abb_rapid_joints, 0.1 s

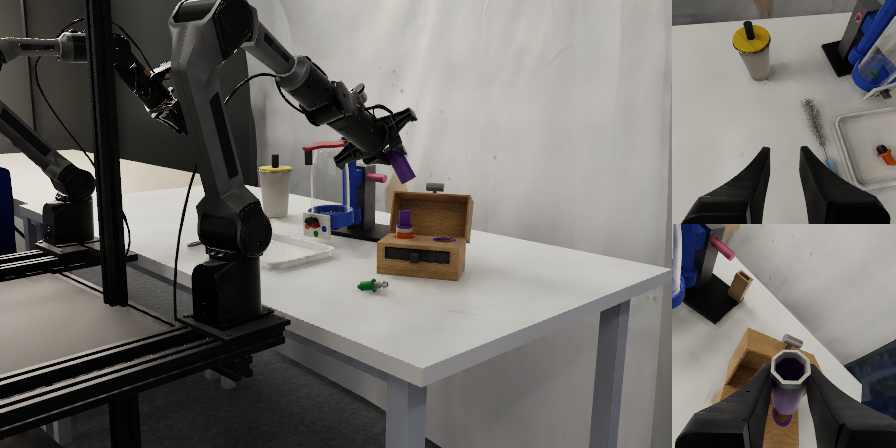R joints 2 78 -42 -25 -6 -14, 397 -222 220, 88 18 -43, 42 -71 56, 28. L joints -7 48 -46 -2 49 2, 245 278 248, 67 -4 -74, -9 -100 -3, 25. Camera -523 -1103 349, 65 73 -20, 75 -66 0
T_ROB_R: MoveAbsJ [2.2,78.1,-41.8,-25.2,-6.5,-14.4], vmax, fine, tool0;
T_ROB_R: g_MoveTo 28.0;
T_ROB_L: MoveAbsJ [-7.2,48.4,-45.8,-1.5,49.4,1.6], vmax, fine, tool0;
T_ROB_L: g_MoveTo 25.0;

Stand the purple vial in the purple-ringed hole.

T_ROB_R: MoveAbsJ [-3.4,81.9,-40.5,-29.2,-14.5,-2.0], vmax, fine, tool0;
T_ROB_R: g_MoveTo 0.0;
T_ROB_L: g_MoveTo 26.0;
